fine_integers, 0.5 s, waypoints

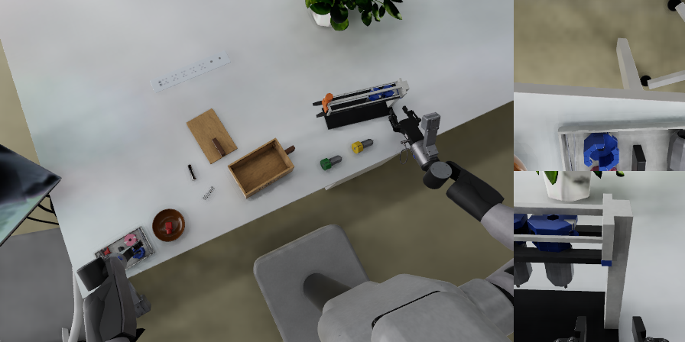R 484 -455 64, 94 -16 -31, -16 -99 0, 39. L 428 534 78, 27 2 -96, -10 99 0, 51. Camera 283 172 1120, 20 -9 -98, -41 -91 0
48388,-45462,6352,24532,-2009,17882,3896,42831,53363,7808,-1446,28639,156,5132

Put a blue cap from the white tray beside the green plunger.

48383,-45477,6329,24518,-2011,17883,4044,41629,53260,2390,-1459,28743,140,5030
